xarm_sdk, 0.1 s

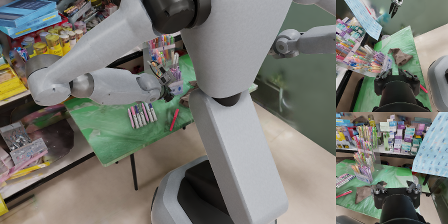R 313 -328 208, 81 22 -55, 28 -96 4, 90. L 290 10 132, 42 -62 -66, -88 -10 -46, 22. Camera -542 531 968, 61 -37 -70, -52 -86 0
right.set_servo_cartesian([313.3, -328.4, 207.6, 176.3, -56.5, 19.5])
right.set_gripper_position(850)
left.set_servo_cartesian([290.4, 9.9, 131.6, -145.1, -36.1, -105.7])
left.set_gripper_position(212)

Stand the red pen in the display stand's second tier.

left.set_servo_cartesian([267.9, 25.4, 108.1, -151.3, -39.8, -94.3])
left.set_gripper_position(214)
